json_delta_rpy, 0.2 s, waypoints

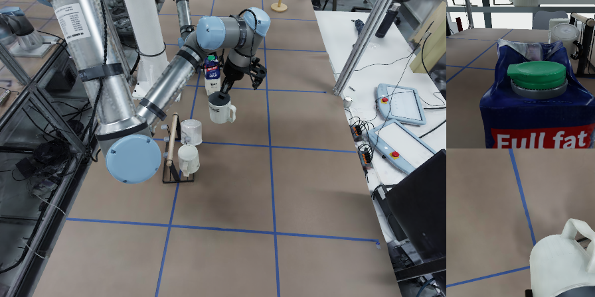R 372 -392 294, -31 7 -95, -27 -96 2, 7. L 295 -28 100, 17 -87 -46, -98 -19 0, 77. Camera 413 -1071 916, -3 57 -82, 100 6 0

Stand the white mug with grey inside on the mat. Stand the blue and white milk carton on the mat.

{"right": {"position": {"x": 30.5, "y": 111.0, "z": -5.1}, "rotation": {"roll": 0.4, "pitch": 0.1, "yaw": 1.4}, "grip": 0.00}, "left": {"position": {"x": -0.3, "y": -0.1, "z": -0.2}, "rotation": {"roll": 0.0, "pitch": 0.0, "yaw": -0.1}, "grip": 0.87}}
